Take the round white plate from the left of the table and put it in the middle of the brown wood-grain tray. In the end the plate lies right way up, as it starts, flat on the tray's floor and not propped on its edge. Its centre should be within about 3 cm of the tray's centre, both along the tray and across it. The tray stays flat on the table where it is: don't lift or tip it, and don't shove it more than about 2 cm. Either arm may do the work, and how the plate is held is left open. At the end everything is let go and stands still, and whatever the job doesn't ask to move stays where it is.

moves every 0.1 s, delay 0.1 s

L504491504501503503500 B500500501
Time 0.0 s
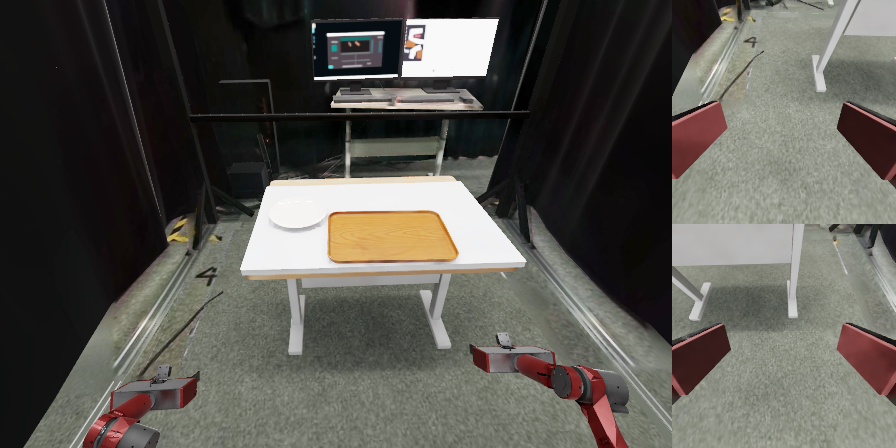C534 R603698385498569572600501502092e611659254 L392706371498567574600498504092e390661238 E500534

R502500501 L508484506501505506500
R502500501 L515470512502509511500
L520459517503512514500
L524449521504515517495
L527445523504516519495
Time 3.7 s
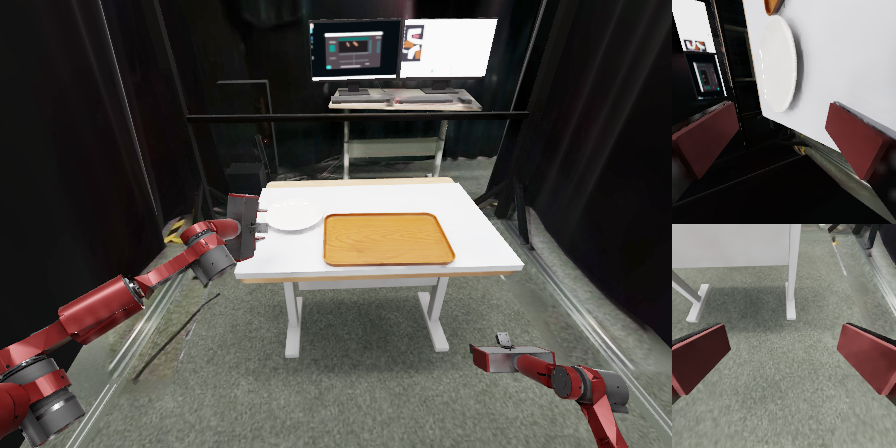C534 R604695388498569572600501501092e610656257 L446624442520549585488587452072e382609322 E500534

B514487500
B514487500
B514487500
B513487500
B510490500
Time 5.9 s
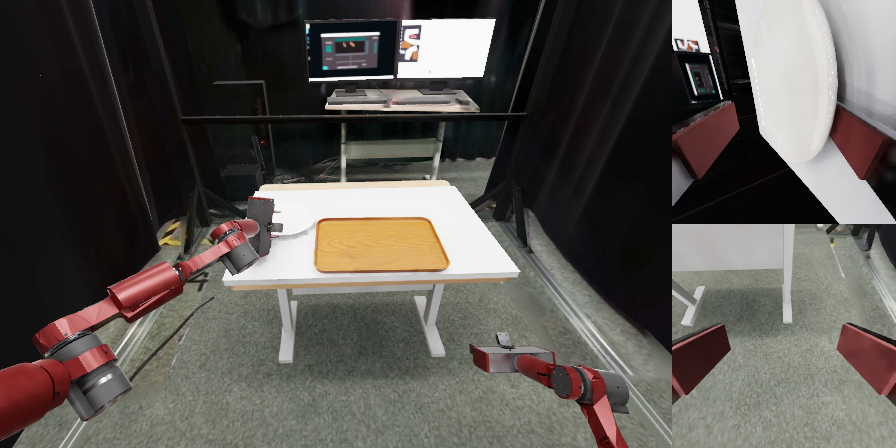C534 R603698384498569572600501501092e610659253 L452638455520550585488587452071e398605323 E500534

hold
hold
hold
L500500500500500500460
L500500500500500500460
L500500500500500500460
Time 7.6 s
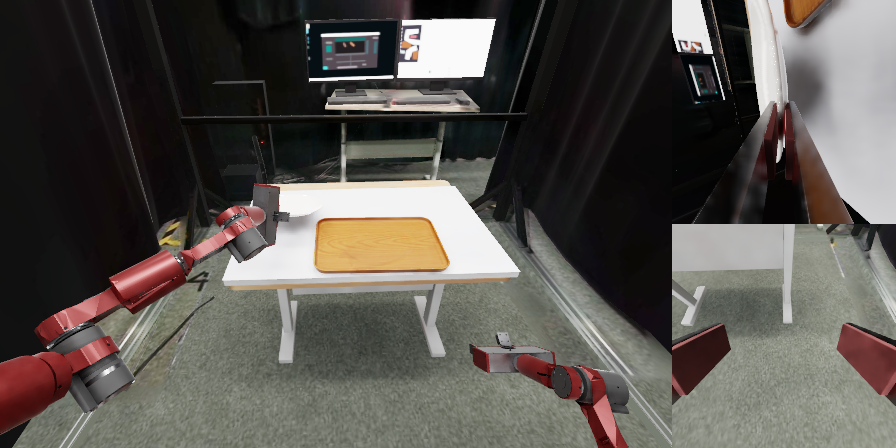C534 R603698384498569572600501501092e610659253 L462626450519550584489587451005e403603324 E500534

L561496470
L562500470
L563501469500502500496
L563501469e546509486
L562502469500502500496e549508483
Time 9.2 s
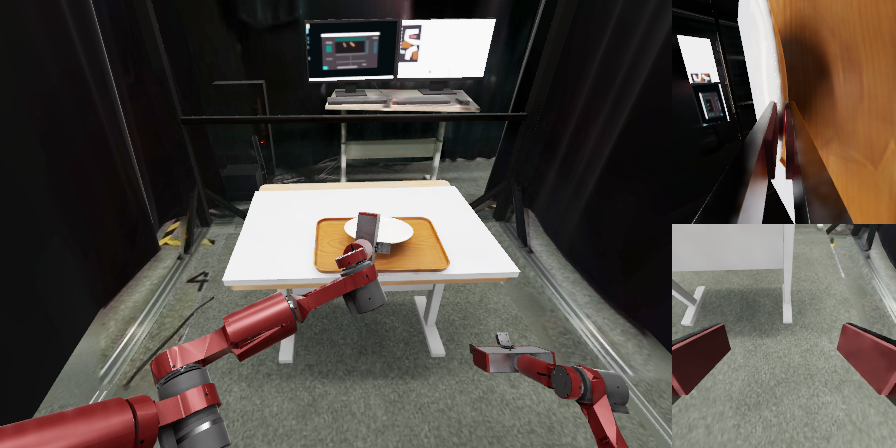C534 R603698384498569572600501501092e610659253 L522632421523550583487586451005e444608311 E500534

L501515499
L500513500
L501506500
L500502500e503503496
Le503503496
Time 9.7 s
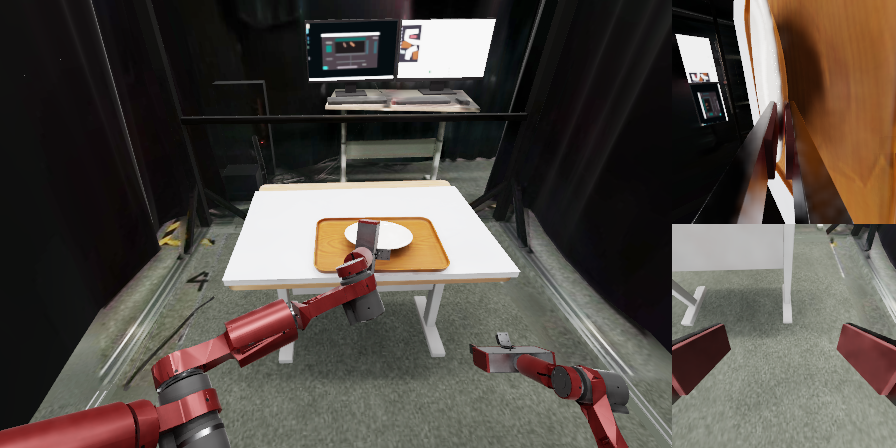C534 R603698384498569572600501501092e610659253 L523637421523550583487587452005e445609310 E500534

hold
hold
L500500499500501500540
L500500500499501500540
L500501500499500500540
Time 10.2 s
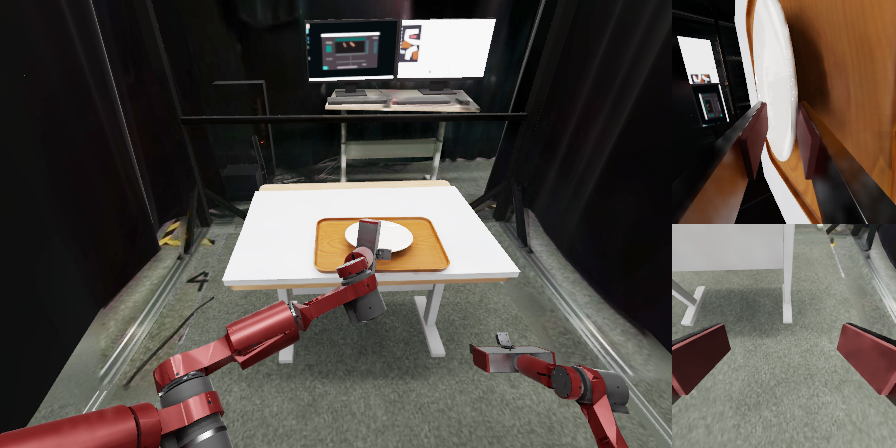C534 R603698384498569572600501501092e610659253 L523637420524550583487586451044e445610309 E500534

L500500500500500500519
L500500500500500500505
hold
hold
hold
L498498492
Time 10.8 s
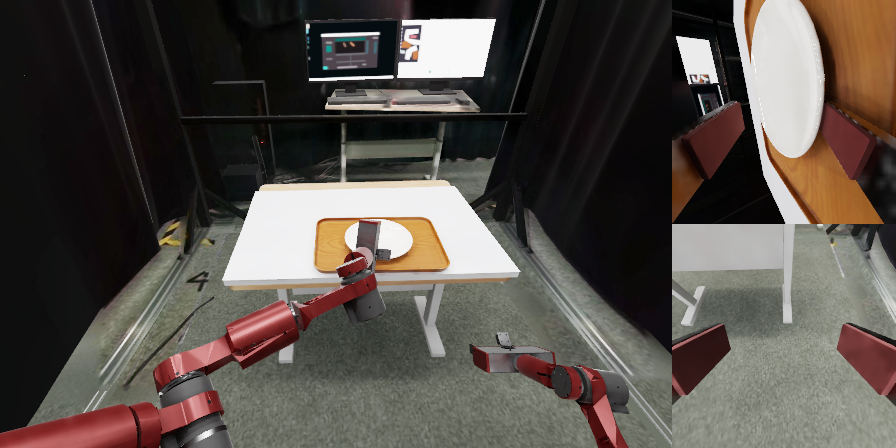C534 R603698384498569572600501501092e610659253 L523637420524550583487586452063e445611308 E500534

L495495484
L493487479
L492482477
L493472473e499517488
L491466471e503515487
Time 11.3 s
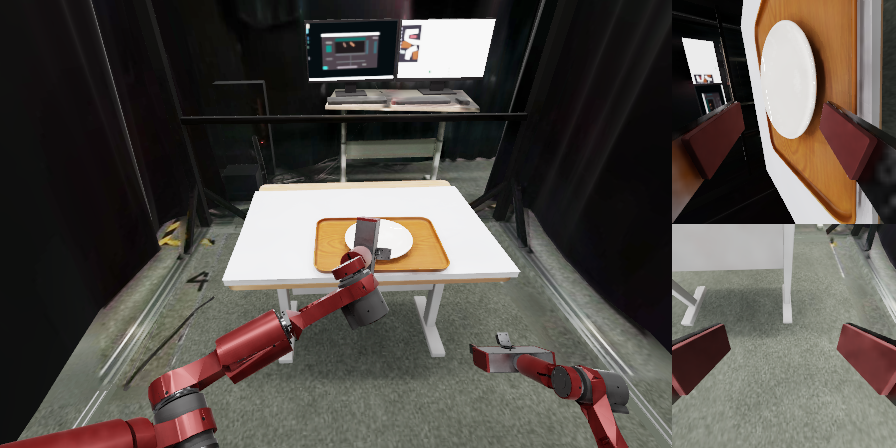C534 R603698384498569572600501501092e610659253 L520627409524550583486587452063e443617306 E500534

L493474477
L496482485
L498492493
L500498498
hold
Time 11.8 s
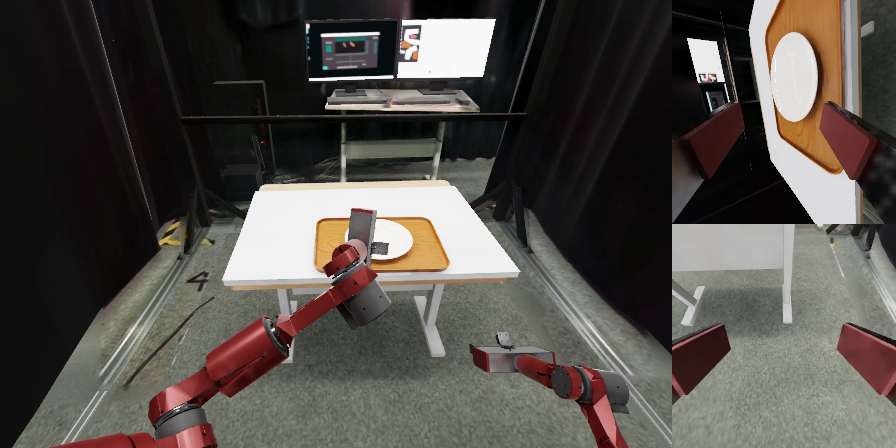C534 R603698384498569572600501501092e610659253 L518618403524550583488587452063e443620303 E500534

hold
hold
hold
hold
hold
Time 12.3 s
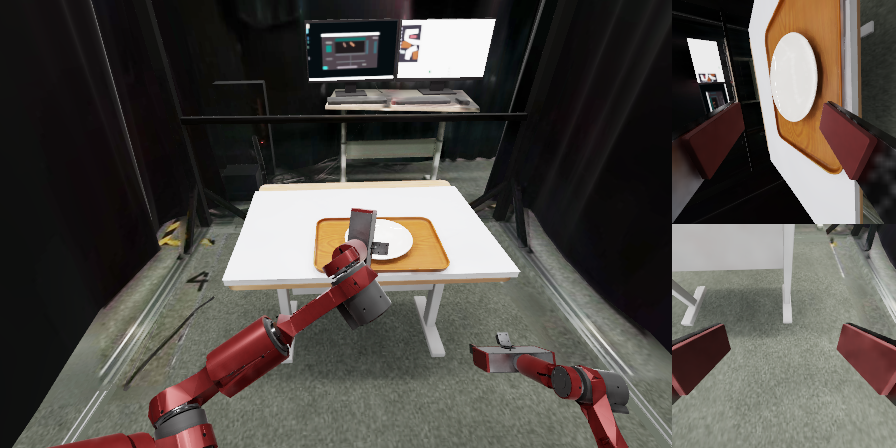C534 R603698384498569572600501501092e610659253 L518618403524550583487587452063e443620303 E500534

hold
hold
hold
hold
hold
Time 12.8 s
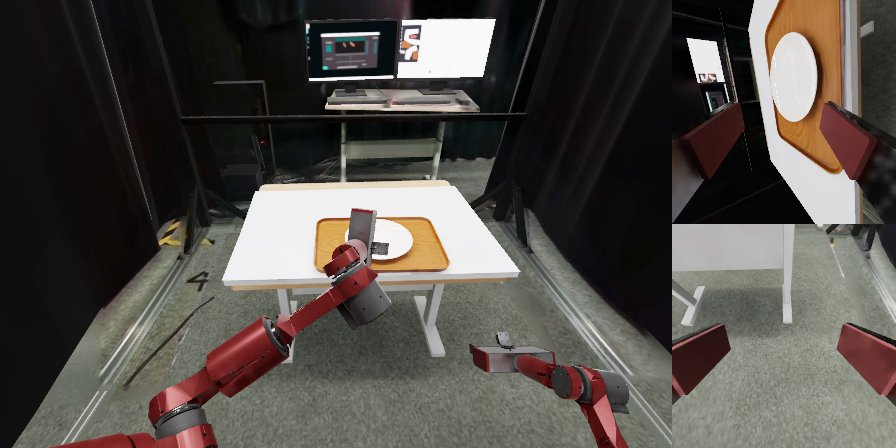C534 R603698384498569572600501501092e610659253 L518618403524550583487587452063e443620303 E500534

hold
hold
hold
hold
hold
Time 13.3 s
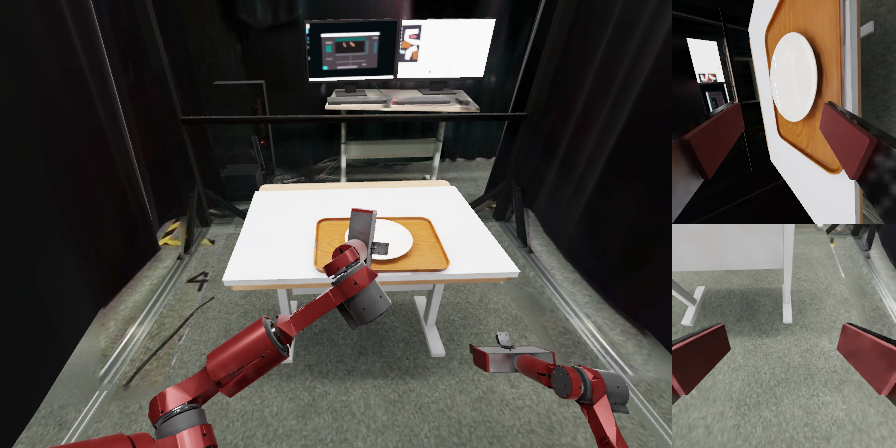C534 R603698384498569572600501501092e610659253 L518618403524550583487587452063e443620303 E500534

done
